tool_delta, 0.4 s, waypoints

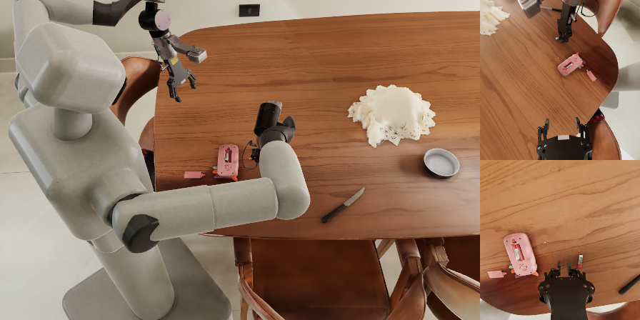R 77 1106 798, 3 98 17, 97 1 -23, 17. L -182 1005 1015, 27 94 -21, -60 0 -80, 70. Camera 1162, 0 81 59, 100 0 0

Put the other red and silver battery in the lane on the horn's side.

R495542501498497506499 L500500500500500500501
